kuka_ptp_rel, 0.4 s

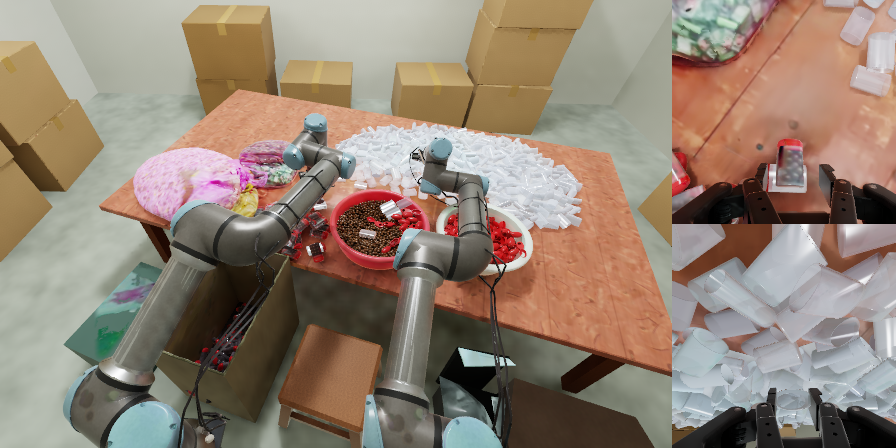R joints 77 -11 19 -145 -84 -6, 1077 -391 92, 74 -6 -67, 8 100 0, 35. L joints 64 -26 29 -99 -86 136, 878 54 86, 13 2 -99, 32 -95 3, 55. Camera -129 -55 952, 69 3 -73, 4 -100 0

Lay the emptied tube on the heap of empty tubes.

R: PTP_REL {A1 0.03, A2 0.66, A3 0.43, A4 -1.08, A5 -0.02, A6 0.01}
R: GRIP(19.2)
L: GRIP(54.7)
